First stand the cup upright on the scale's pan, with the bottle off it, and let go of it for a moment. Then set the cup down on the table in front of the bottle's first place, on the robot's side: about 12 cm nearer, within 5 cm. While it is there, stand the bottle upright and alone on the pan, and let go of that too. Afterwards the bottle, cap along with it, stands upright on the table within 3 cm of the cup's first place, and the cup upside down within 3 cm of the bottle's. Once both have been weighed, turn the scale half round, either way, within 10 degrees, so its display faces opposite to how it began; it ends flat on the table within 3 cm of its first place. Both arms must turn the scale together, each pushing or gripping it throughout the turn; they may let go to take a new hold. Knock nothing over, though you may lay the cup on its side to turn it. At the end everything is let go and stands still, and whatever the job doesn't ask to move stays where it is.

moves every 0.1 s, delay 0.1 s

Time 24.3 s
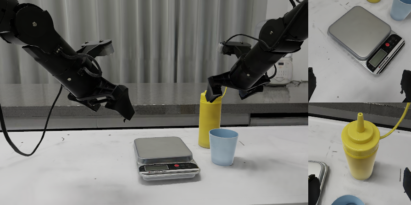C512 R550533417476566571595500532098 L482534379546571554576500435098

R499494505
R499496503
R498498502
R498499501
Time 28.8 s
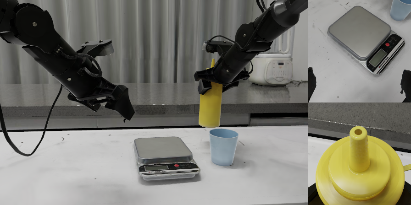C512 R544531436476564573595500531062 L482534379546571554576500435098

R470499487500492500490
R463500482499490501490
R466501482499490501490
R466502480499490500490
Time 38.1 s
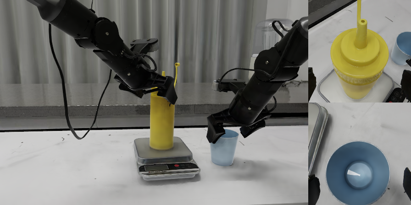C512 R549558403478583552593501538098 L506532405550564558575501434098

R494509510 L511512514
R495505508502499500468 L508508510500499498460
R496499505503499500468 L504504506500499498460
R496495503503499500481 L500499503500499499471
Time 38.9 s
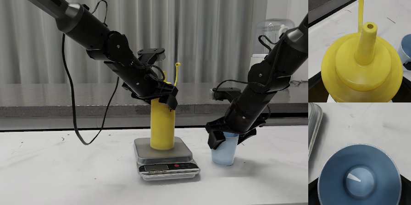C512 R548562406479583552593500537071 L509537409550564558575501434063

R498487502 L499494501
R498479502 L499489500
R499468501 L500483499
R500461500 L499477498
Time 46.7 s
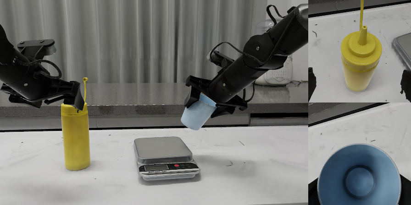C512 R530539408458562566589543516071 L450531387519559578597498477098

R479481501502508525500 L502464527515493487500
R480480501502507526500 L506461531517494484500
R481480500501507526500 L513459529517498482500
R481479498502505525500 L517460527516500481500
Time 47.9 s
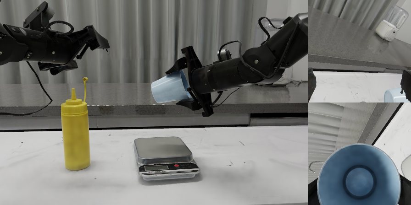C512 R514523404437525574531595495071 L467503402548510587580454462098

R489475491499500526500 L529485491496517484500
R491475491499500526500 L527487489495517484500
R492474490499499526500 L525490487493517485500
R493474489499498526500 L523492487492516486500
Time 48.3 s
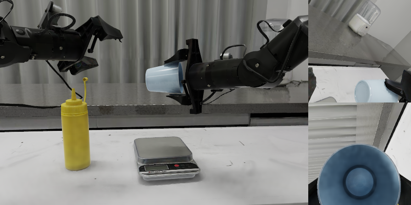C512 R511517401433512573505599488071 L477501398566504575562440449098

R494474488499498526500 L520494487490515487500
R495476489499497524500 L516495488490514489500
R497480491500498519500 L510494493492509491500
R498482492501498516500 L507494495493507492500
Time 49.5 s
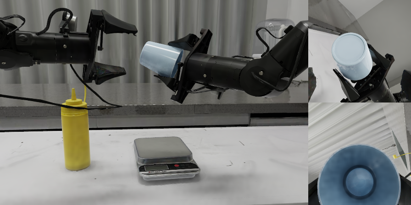C512 R508507394431488571460588476071 L491502385589503545529420448098

R499492497503499504500 L498493509498497496500
R499494497504499502500 L497493511499496496500
R499495497504499502500 L496492512499495496500
R499495497504499502500 L496492512499495496500
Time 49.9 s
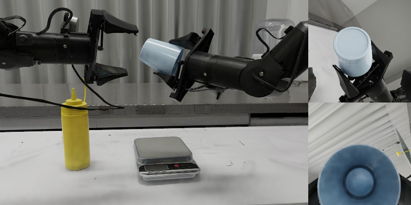C512 R508506394431486571457587475071 L491502384591504542527419449098

R499495498504499501500 L495492512499494496500
R498496498503499501500 L496493511499495496500
R498498498 L496495510499495497500
R499499498 L497498507500497499500
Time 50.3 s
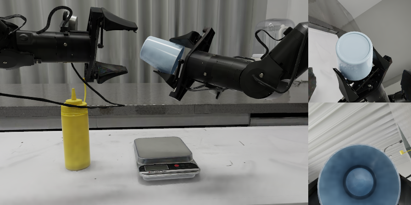C512 R508505394431483571455587477071 L491501386590502544526418450098

L498500503
hold
hold
hold
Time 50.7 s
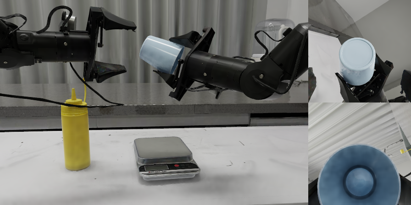C512 R508504393431482570455587478071 L490500387589501546527417451098

L510501504
L518502508
L524502511
L524501511
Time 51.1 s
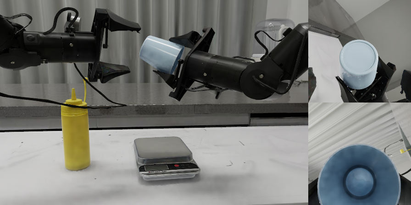C512 R508504393431482570455587478071 L493501390588501547527417451098

L521499508
L517498505
L515497502
L510497499
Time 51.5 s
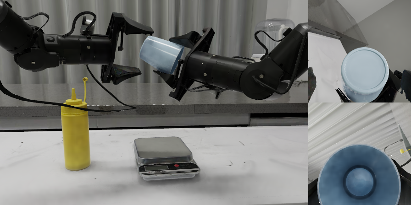C512 R508504393431482570455587478071 L499502394588502548528417452098

L509496498
L509495497502502499500
L511495497502502499500
L511494497502502499500
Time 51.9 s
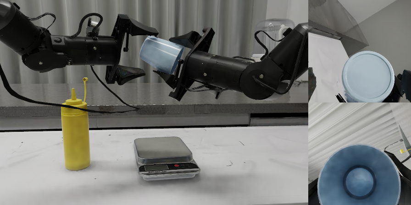C512 R508504393431482570455587478071 L501503396587503549529417453098

L511494497503503499500
L508494496503503499460
L506493494503503499460
L504492493503503499470
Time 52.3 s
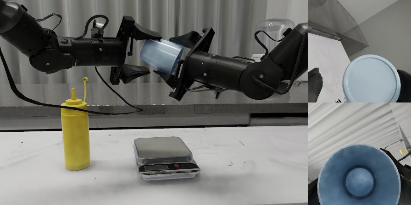C512 R508505393431483570456587477071 L504503397587502549528416453073

R499496500 L502496495502502501490
R499496500 L501496495502502501492
R499496500 L501496495502502501492
R499496500 L501497495502502501492
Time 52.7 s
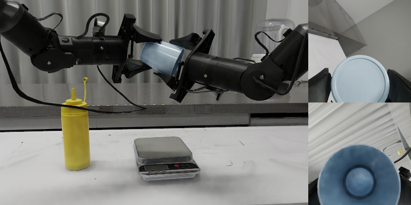C512 R508506393431484571456587477071 L504502396588501548527416452061

R499496500 L501497495
R499497500 L501498496
R499498500 L501498496
L501499497
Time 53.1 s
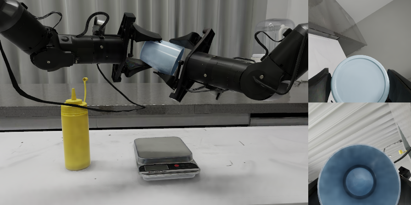C512 R508505393431483570456587477071 L504501396588501548527417452061

L501499497
L501500498
L501500498
L501500498
L501500498
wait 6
R500500500500500500528
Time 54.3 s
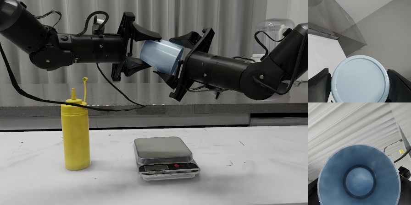C512 R508505393431483570456587478071 L504501396588501547527417451061

R500500500500500500528
R500502500500500499517
R501506500 L497499503497498497490
R501506500 L497499504497498497490
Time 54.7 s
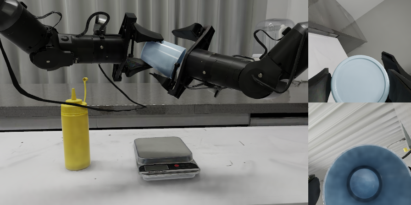C512 R508503393431481570454586479098 L505501394589502545528419448061

R500506499 L498499504498498498490
R500506500 L498498504
R508508492 L499499503
R515509485 L499499502
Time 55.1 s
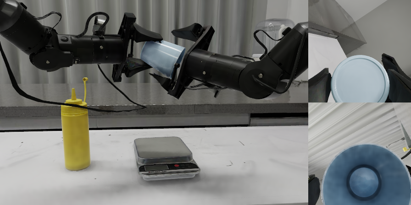C512 R508503393431481570454586478098 L505501395589501546527418450061

R521510479500501496500
R523508478501502494500
R516510488502502488500 L502499512502497502490
R508513498503503483500 L505498522505494504490
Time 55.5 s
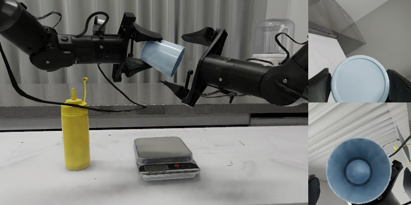C512 R514506386430484569459589479098 L505501395589501546527417450061

R501513504504502481500 L508497535508491507490
R500512507504502481500 L510498542510489509490
R499507508504502484500 L510499540510489510490
R498505507505501484500 L511500540510489511490
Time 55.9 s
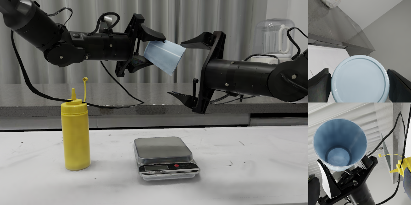C512 R515511387428496570478596483098 L506501406583503555537423448061

R499505507505500484500 L512501541510490512490
R500504507505500485500 L511500538509491512490
R500505506505500485500 L513501537509491513490
R500504506505500484500 L515502536509491515490
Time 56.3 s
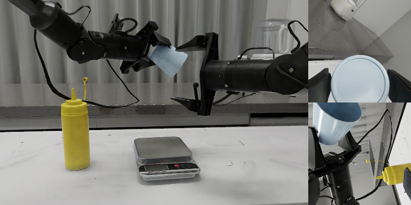C512 R515514388428505569495599488098 L509503420576509565553432448061

R501503506505500485500 L514501532509493514490
R502504507505500484500 L516503531509494516490
R503504507505499484500 L518504530508494517490
R503503506504499486500 L517502525508495516490
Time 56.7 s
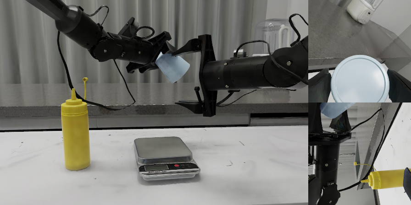C512 R515517389429513569510599492098 L512507431568516572565442451061

R503503505504499485500 L519505522507497517490
R504504505505498484500 L522507521507498519490
R504503506504499486500 L520503516507500517490
R506503506504499486500 L522505511506502518490
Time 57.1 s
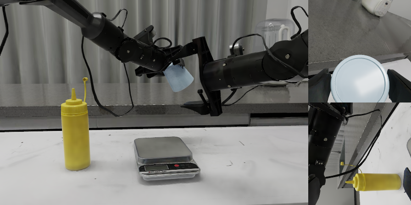C512 R516519390430522568528596498098 L518515441559528576578456455061

R506503505504498485500 L525506509505503518490
R506502505504498486500 L524502507505504517490
R507503504504498485500 L524504503505506518490
R508503505504498484500 L525505499504508518490
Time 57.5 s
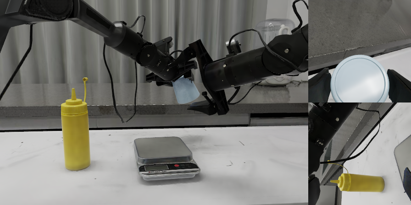C512 R518522392433531567545589504098 L526526446553543574585472456061

R508502504503498486500 L523500498504508515490
R509503504502498486500 L524501493504510515490
R510503504502497485500 L524501491504511515490
R509503504503497486500 L522496491505511513490
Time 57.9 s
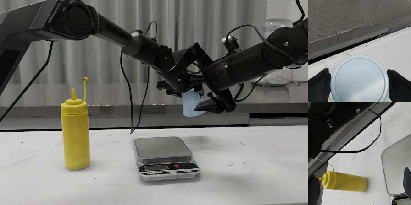C512 R520524392436540566560580509098 L535537445550556566585483450061

R511503503503497486500 L522497488504512513490
R513504503502497484500 L523497486504513512490
R512503502502497485500 L521493486504513511490
R515504502502496483500 L519497485504513510490
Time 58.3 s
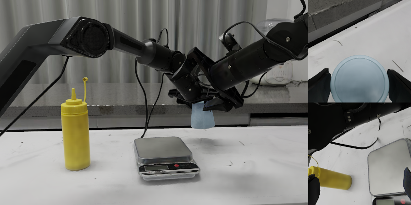C512 R523526393441548565572568516098 L543547441550566557580491440061

R517505501501495481500 L518499486505513509490
R514503501500496486500 L512492491506510506490
R515504499499495486500 L507496495506506504490
R517505498499494483500 L504499500507504501490
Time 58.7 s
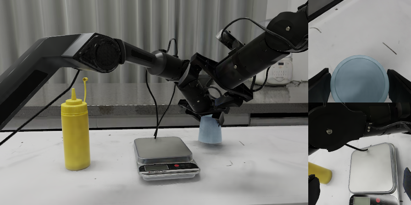C512 R528527393447557563583551523098 L548557436549572548573496432061

R521505496499493480500 L502497503507503500490
R523506495498493478500 L501497504508503500490
R526506493498492477500 L499496502506502501490
R527506492497492478500 L497495500504502502490
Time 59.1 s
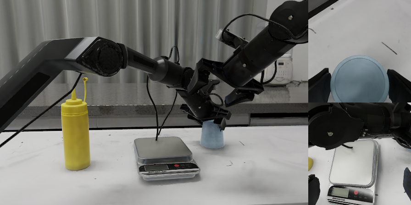C512 R535529393456567560590531532098 L550559437552570550572497430061

R520505493497494485500 L496495499503502503490
R517504493496495487500 L495495499503501504490
R515504493496496489500 L495495499502501503490
R514503493495497490500 L495495499502501503490
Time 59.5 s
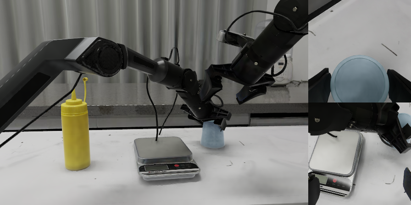C512 R541529392463573557591515539098 L550559437552569550571497430061

R513504493495497491500 L495495499502501503490
R510503494495498493500 L495496499502501503490
R509504493496498494500 L496496499
R509504493496499494500 L498496500
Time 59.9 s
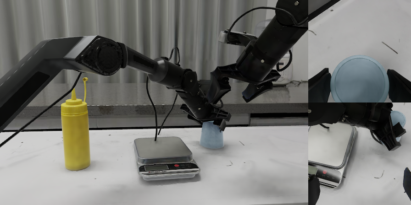C512 R545529391469578555590505543098 L550560436551569551570500429061

R510504493495499494500 L499496500
R510504493495499494500 L500496500
R506503494495499496500 L500496500
R504504495496500498500 L501496501
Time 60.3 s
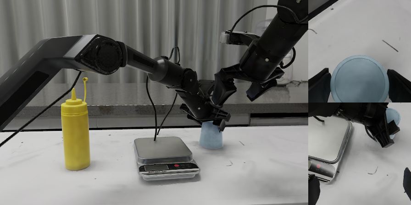C512 R548529390473580554589500546098 L549560436551570551570501429061

R502504495496501500500 L501496501
R502504495496501500500 L501496501
R502504496496501500500 L501497501
R501505495495502500500 L501497501
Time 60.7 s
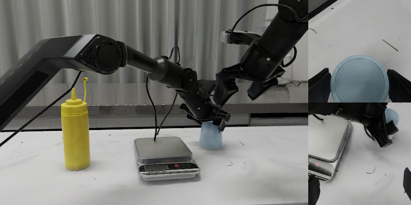C512 R548529390473580554588498547098 L549560436550570550570501429061

R500504496496502501500 L501497501
R499503497497501501500 L501497501
R498502499 L501497501
L501497501
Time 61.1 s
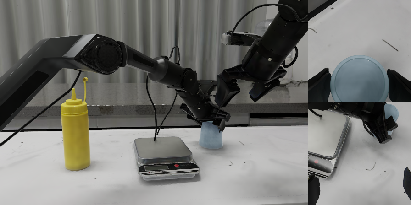C512 R549530389474581552589499546098 L549560436550570550570501429061

L501497500
L501497500
L501497501
L501498501
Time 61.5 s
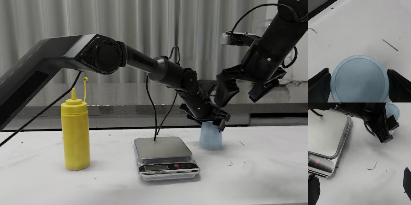C512 R549530389474582551589499546098 L549560436550570550570501429061

L501498501
L501498500
L501498501500500499538
L501498501500500499538
L501498501501500499526
L501498500501500499506
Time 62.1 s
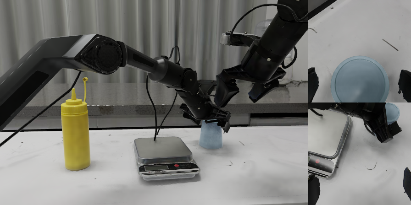C512 R549530389474582551589500546098 L549560436550570550570501429095

L501498500
L501498501
hold
hold
